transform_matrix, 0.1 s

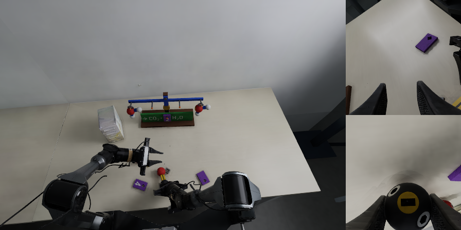R 140 19 38, 50 38 -78, -16 92 35, 47. L 233 31 173, 2 -88 -47, -87 22 -45, 33. Camera -87 -25 983, 56 -3 -83, -9 -100 -3
right matrix: -0.852 -0.161 0.499 0.140 0.048 0.924 0.380 0.019 -0.522 0.347 -0.779 0.038; gripper: 0.047
left matrix: -0.500 -0.866 0.021 0.233 -0.419 0.220 -0.881 0.031 0.758 -0.450 -0.473 0.173; gripper: 0.033

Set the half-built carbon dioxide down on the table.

right matrix: -0.838 -0.156 0.523 0.145 0.054 0.930 0.365 0.012 -0.543 0.334 -0.770 0.037; gripper: 0.060
left matrix: -0.501 -0.865 0.022 0.233 -0.419 0.220 -0.881 0.031 0.757 -0.451 -0.472 0.173; gripper: 0.034
